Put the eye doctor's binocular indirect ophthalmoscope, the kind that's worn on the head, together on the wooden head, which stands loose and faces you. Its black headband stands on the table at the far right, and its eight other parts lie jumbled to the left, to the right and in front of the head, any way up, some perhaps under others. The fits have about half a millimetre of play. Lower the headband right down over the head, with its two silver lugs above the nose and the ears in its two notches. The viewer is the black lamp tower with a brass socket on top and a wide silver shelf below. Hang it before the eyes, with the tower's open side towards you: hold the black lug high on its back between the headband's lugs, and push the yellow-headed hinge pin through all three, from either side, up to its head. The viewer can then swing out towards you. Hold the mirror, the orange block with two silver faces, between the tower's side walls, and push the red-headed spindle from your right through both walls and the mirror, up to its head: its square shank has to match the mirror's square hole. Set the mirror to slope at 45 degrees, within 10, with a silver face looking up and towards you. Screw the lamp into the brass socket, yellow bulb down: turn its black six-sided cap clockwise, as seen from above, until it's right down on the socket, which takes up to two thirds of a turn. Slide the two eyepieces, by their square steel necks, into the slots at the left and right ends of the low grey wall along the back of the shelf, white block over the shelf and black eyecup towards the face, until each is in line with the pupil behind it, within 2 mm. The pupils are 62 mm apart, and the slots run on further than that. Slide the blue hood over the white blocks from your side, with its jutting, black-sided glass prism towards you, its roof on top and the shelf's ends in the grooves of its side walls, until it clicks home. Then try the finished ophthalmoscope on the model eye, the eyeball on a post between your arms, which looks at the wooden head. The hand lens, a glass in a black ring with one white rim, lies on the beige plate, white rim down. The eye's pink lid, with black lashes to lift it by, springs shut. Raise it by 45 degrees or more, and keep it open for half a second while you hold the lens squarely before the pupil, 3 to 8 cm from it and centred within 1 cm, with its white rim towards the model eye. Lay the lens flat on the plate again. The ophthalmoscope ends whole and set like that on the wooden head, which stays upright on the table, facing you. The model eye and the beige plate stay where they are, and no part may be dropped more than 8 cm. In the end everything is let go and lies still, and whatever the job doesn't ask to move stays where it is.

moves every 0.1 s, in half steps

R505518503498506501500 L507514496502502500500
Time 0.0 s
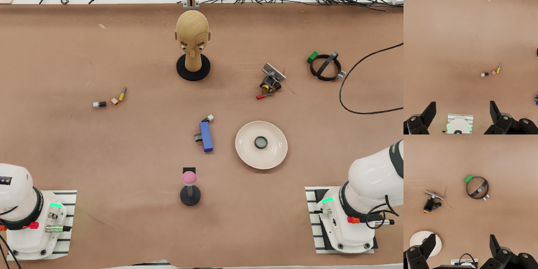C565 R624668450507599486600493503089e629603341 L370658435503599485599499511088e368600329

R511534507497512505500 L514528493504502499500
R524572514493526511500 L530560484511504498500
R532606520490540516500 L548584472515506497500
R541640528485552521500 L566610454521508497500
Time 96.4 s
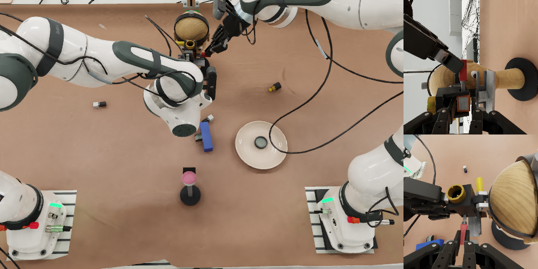C565 R509709430440577480502527596011e619614358 L494711431504526596500596474029e402618346

R497496497 L504498499
R497496497 L504498499
R496496499 L504498499
R496498499 L504500499
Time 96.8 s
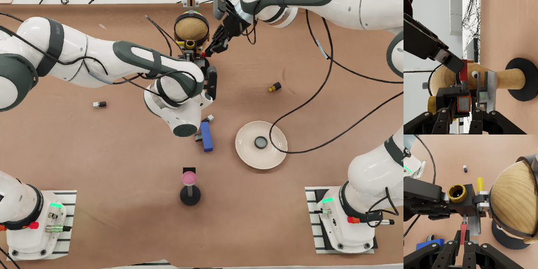C565 R509709430440578480502526596011e619613358 L495711431503526596500597474029e402618346

R496498499
R496500499
R496500499
R488500499 L499498487
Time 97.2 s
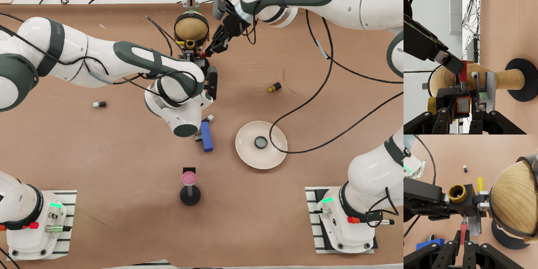C565 R509709430440578480502526596011e619613357 L495711431503526596500596474029e403618346

R482500500 L498494473
R475500500500504500490 L499486452
R471500501 L497480432
R471502501 L491476424
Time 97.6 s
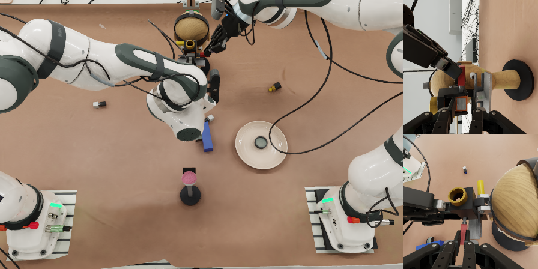C565 R507709430440578481503526596011e619613357 L497711426502528596501596472029e403617344

R471502501500504502490 L485472423
R477504503489504502490 L480472434
R481504504481502502490 L475472447
R481504504467502503490 L474476461
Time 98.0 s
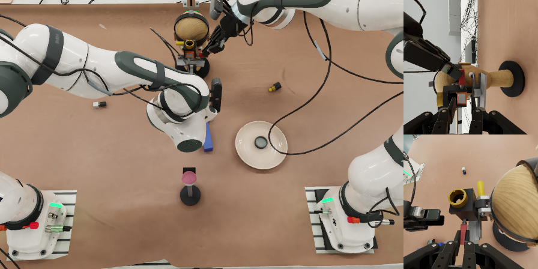C565 R506708429440578480506529596011e618614358 L497708417503528596501596472029e403615341

R482504506456498504490 L474482471
R482506506447498506490 L476486480
R480510508443496507490 L477488484
R480512508443496507490 L478490489
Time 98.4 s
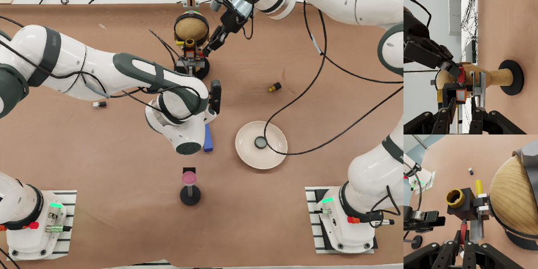C565 R507708429439571465507549587011e619620365 L497707415503528596500596472029e403614339

R480512508445496506490 L480490489
R480510508454496506490 L480490489
R480510508462498505490 L480490489
R480508508472498504490 L482490490
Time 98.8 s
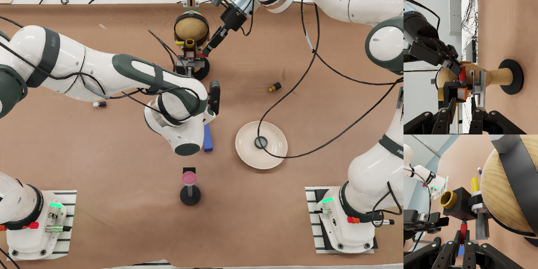C565 R507709430438561451505566575011e619629373 L496707415503527596500596473029e402613339

R480506506481498504490 L485490492
R481504504487498503490 L490494498
R483502504491498502490 L496498501
R483504502491498502490 L501502504
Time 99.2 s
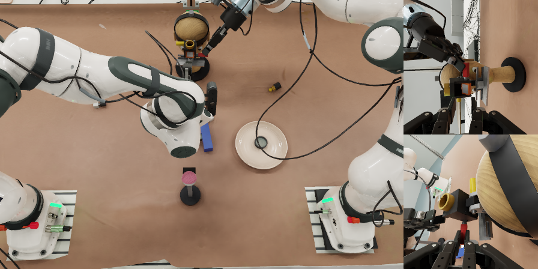C565 R506709430438559448505569572012e619632375 L494705413503525597500597475029e401611336

R483504502493498503490 L503506505
R485506503495498503490 L505508503
R487506503 L506508501
R489504502 L508506502
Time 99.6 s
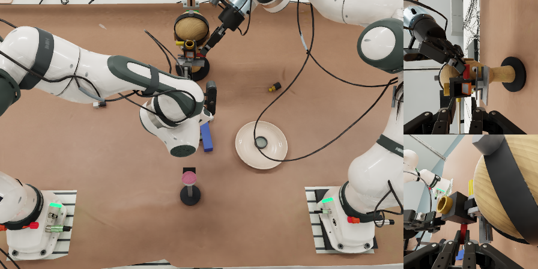C565 R504709430437556447504571570012e618634376 L493706414503526597500597474029e401611337

R496500499 L506506501
L506504501
L506504501
L506504501
L505504503
L503504503
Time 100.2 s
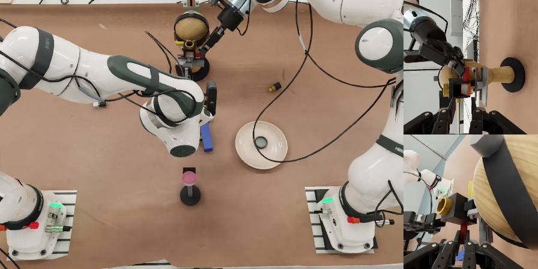C565 R504709430437556446503571570012e617635377 L494706414504526596500596474029e401611337

L503504503
L503502503
L503500503
L503498503
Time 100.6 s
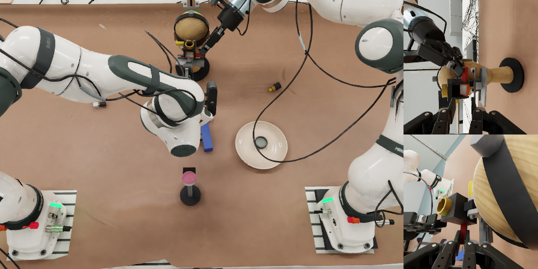C565 R504709430437556446503571570012e617635377 L494706414504527596501596473029e401612337

hold
hold
hold
hold
hold
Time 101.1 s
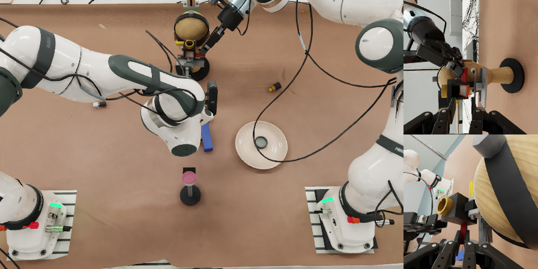C565 R504709430437556446503571570012e617635377 L494706414503527596501596473029e401612337

hold
hold
hold
hold
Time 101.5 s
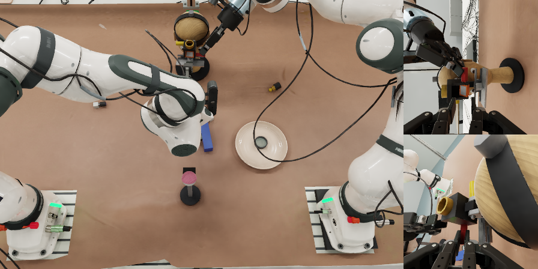C565 R504709430437557447504571571012e617634376 L494706414503527596501596473029e401612337

hold
hold
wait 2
R502500500498500500524
R502500500498498500524
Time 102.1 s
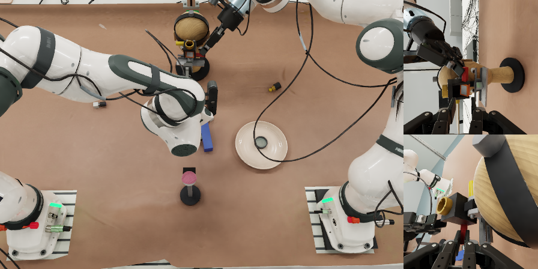C565 R504709430437557447504571571017e617634376 L494706414503527596500596473029e401612337

R500500500498498500524
R500500500498498500512
hold
hold
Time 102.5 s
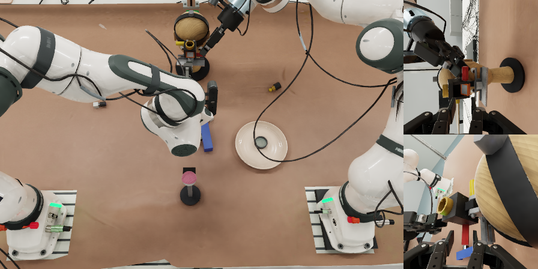C565 R504709430438557446504571570035e617634376 L494706414503527596500596473029e401612337

R499500504
R499500506
R499500506
R498500508
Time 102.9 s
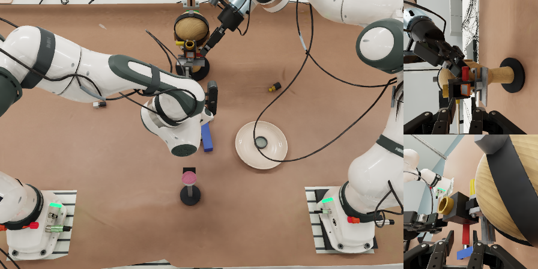C565 R504709430438557446504571570035e617634377 L494706414503527596500596473029e401612337

R499502506
R509492514 L488506499496498493500
R519484523 L476512497491496488500
R539476534502500500500 L448528494480490473500
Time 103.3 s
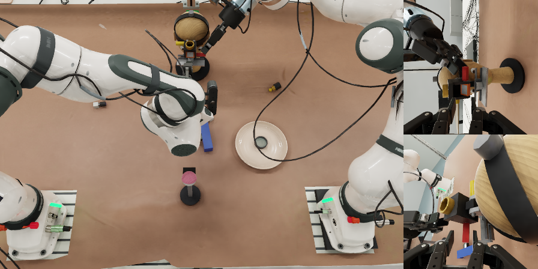C565 R506708431438557446504571570035e618635377 L494707414504528596502596472029e400611337

R556470542504498501500 L420542492468484462500
R587500533516494500500 L386550488456476451500
R610530521529488500500 L364548485452470444500
R638562505541480501500 L352544482450464439540
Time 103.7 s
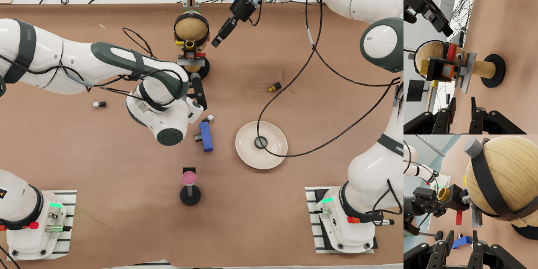C565 R515707438439560448503568574035e620634377 L485716414503545589523587456029e395608336

R657582489549476499500 L347542477450460439540
R669594480554472496513 L346544473450454441540
R675596471557472493513 L349546471451448446528
R678596467558470489512 L352548474451442447516
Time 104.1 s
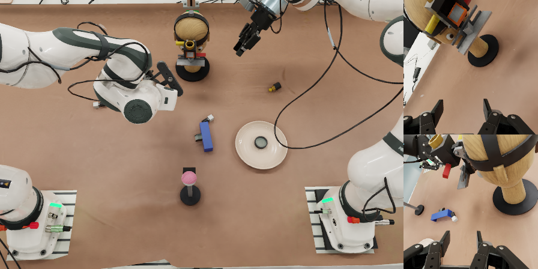C565 R540722440445572457491546588048e630627372 L462726412502569572557558442070e385601327

R680596468556468488500 L358548475452440450500
R680596466555466486500 L361548478451436454500
R682596468555464486500e518430424 L363548479453434456500
R676594469551464485500e512438431 L367546479454432461500
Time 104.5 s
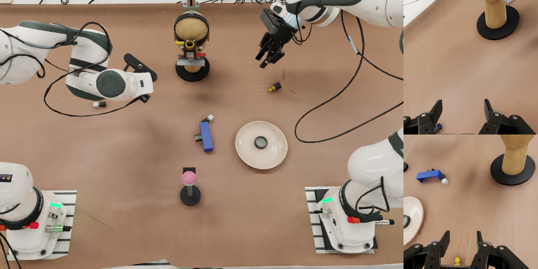C565 R564737440454584469477522595049e636620366 L442736409499586550583529453072e380599324

R671590470549464483500 L371544482455432465500
R648572471543468483500 L372542485456432469500
R626558472536472486500 L372540487457430474500
R597538471527478488500 L379538490461432481500
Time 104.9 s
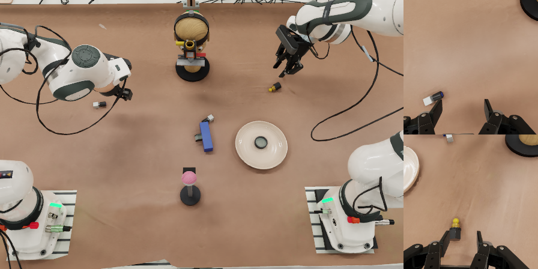C565 R584749439463591481465506593049e638616362 L422745406498597524598507480072e377599325

R578526475521482488500 L383538491464434486500
R557514476516488491500 L405534494469442491500
R544508477514490493500 L424532499473450492500
R534502479510492494500 L448524504479462493500
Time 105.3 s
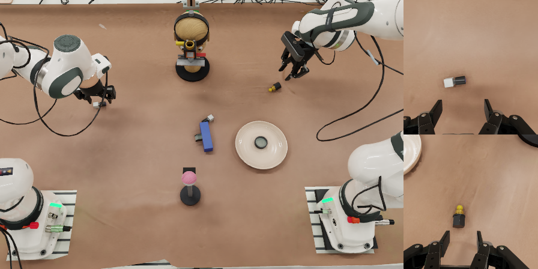C565 R589752439466593484460501592049e639616361 L407751403496600507600503506072e375600328

R530498478508494494500 L465518510483470492500
R527496480507496496500 L478510515489476493500
R525494479507496496500 L486504517493482494500
R525494479507496496500 L492500517497486495500
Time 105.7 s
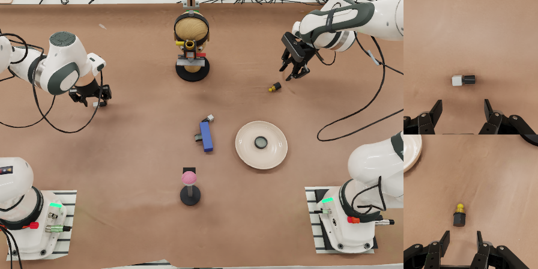C565 R590753439467593485459500591049e639615360 L403753403497600500599503514072e373601331

R523494479505496495500 L496496516499488496500
R520496478503496495500 L496494516499490496500
R513498478 L496492516501490496500
R506502485 L496492516501490496500
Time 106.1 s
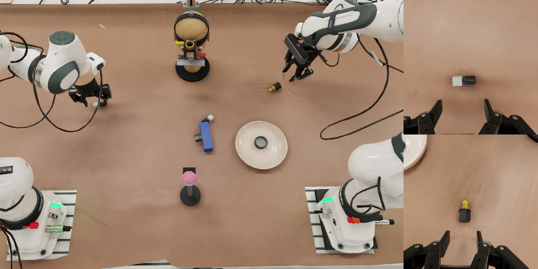C565 R593752436469594487458499591049e638613358 L403753403498600499599502516072e372601332

R500504492 L497494514500492498500
R498504500 L496496509
R495504505 L499498504
R494502507
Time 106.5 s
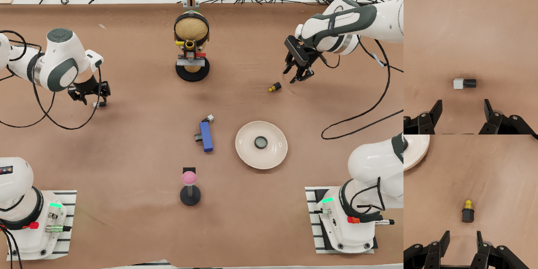C565 R594752435470594486458499591049e638612357 L402752405498600500598502519072e372601332

R494502507
R494502507
R494502507
R494502507
R496502507
R497502505
R497504503
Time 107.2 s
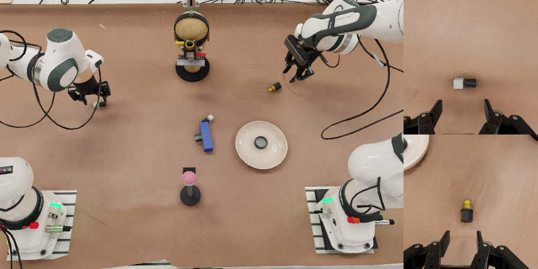C565 R593751436470594487458499591049e638612357 L402753405498600499598502519072e372601332

R498504501
R498504501
hold
hold
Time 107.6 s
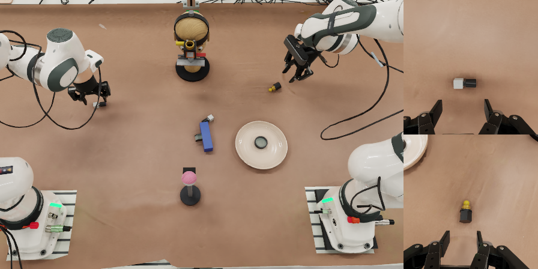C565 R593752436469594486458499591049e638613358 L402753405498600499598502519072e372601332

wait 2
R501498496
R501498496
R501498496
R492508492 L498512508
R482518488 L497526514
R473530483500502502500 L493540521
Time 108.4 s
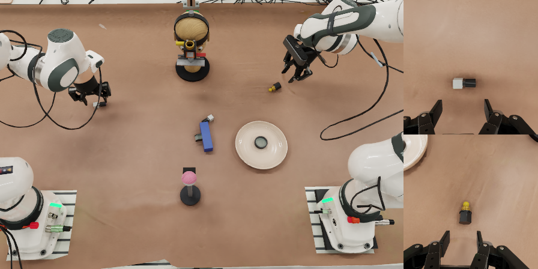C565 R592753436469594486457499590049e638614359 L403754405498600499598502519072e372602333

R468540480 L492552527
R469544483 L494554527
R473544485 L497554524
R480542489 L500548518
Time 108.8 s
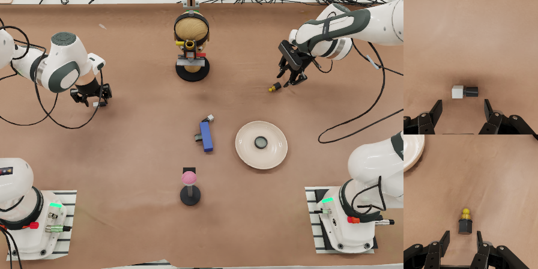C565 R588758434467593485457499590049e639616361 L402760407498600498598502519072e370605341

R483538492 L501540515
R491532494 L499530512
R495528495 L498522510
R499520496 L498514510
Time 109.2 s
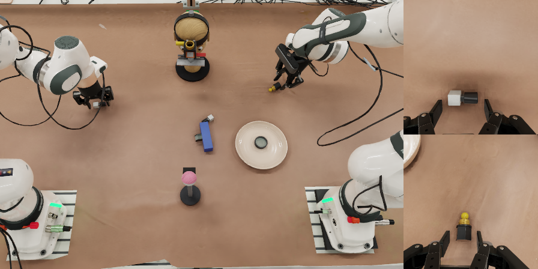C565 R586761433466593485457499590049e639618363 L402765407499600497598502519072e369608345

R501514496 L496508509
R502510499 L495504511
R502510499 L495502511
R503508497 L496502509
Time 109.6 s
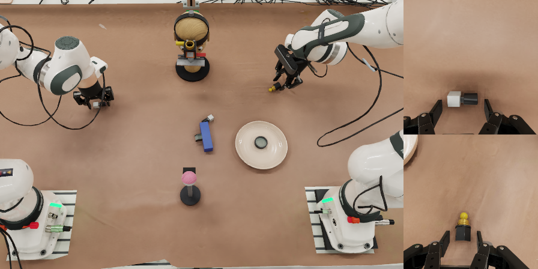C565 R585762433467593486458499591049e639618364 L402765407499600498598502519072e369608346

R503506495 L496502509
R505502497 L497502505
R504498499 L499502504
R504496499
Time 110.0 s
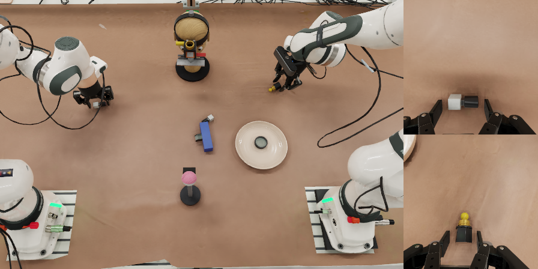C565 R585764433468594486458499591049e638618364 L402765408498600499598502519072e369609346

R504496499
R502496499
R502494499
R502494499
R502494499
R502496499
R502496499
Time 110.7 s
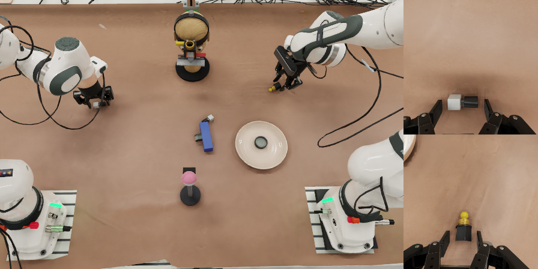C565 R586763433468594487458499591049e638618364 L402766408498600499598502519072e369609346

hold
hold
hold
hold
hold
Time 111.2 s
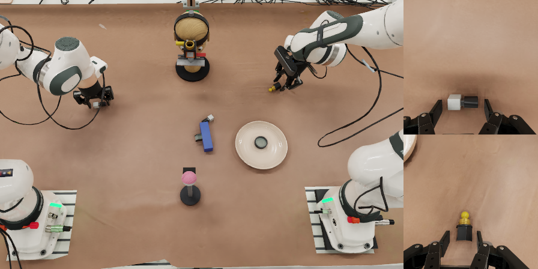C565 R586763433468594487458499591049e638618364 L402766408498600499598502519072e369609346

R500500498498500500460 L498500500500500500460
R500500500500500500460 L498500500500500500460
R500500498500500500460 L498500500500500500460
R500500500500500500471 L498500500500500500460
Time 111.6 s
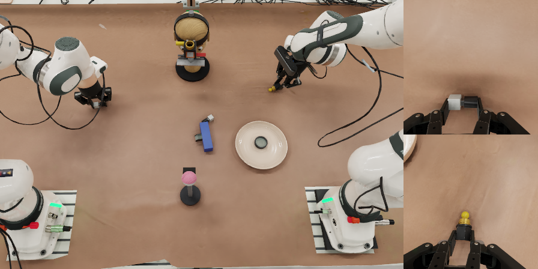C565 R586763433468594487458499591028e638618364 L402766408498600499598502519048e369609346

R500500500500500500473 L498500500500500500460
R500500500500500500473 L498500500500500500460
R500500500500500500473 L498500500500500500460
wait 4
R500484500 L498484500
R500468498 L498468500
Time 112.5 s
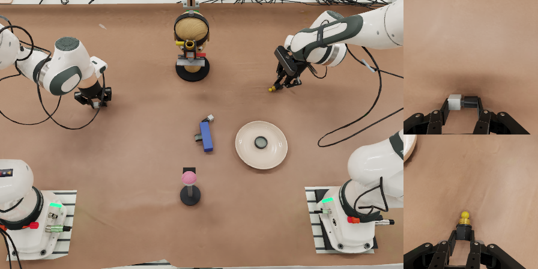C565 R586763433468594487458499591027e637617363 L402766409498600499598502519048e369608346

R496438499 L502438499500500498490
R490412498502498500490 L507410497499500496490
R470396497509494496490 L522390495499500487490
R450390495516492493490 L533382491500500482490
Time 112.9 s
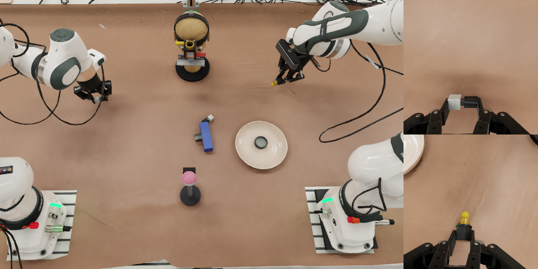C565 R585752434471595488456497590027e635612357 L406756411504600500598496521048e370605340

R414388490527488488490 L562384488499500467490
R427420487521490490490 L548416480500500473490
R408420489530486484490 L569420479500500463490
R396416496538480480490 L591418480499496452490
